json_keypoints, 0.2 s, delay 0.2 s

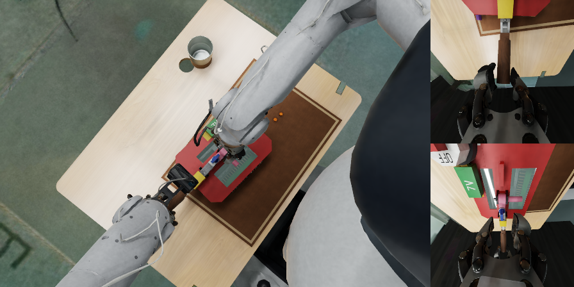R 295 -32 157, 2 14 -99, -99 12 -1, 39. L 324 185 163, 5 -12 -99, -99 9 -7, 28. Camera 224 105 1109, 10 -14 -98, -80 -60 0
{"right": {"points": [292.2, -49.3, 276.3, 324.2, -36.1, 157.7, 265.8, -28.8, 157.3]}, "left": {"points": [317.5, 199.1, 282.1, 300.3, 187.3, 161.5, 347.8, 182.9, 164.6]}}

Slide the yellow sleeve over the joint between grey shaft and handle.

{"right": {"points": [299.5, 12.2, 254.1, 333.1, 25.5, 135.7, 273.3, 32.5, 134.9]}, "left": {"points": [321.6, 240.8, 259.9, 315.7, 202.9, 145.8, 335.7, 201.5, 147.0]}}
